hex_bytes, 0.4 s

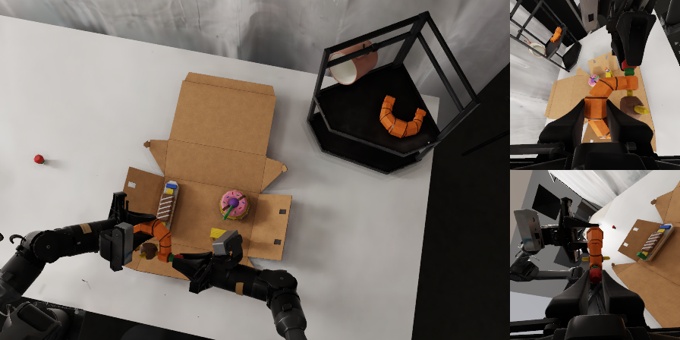R -156 1063 107, -94 21 28, 33 82 47, 21. L -225 1046 177, 73 62 27, -12 52 -85, 35. Camera 1272, 0 96 28, 100 0 0

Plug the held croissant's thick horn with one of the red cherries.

8067FC88C800800800FFF7FB801801800800800FFF
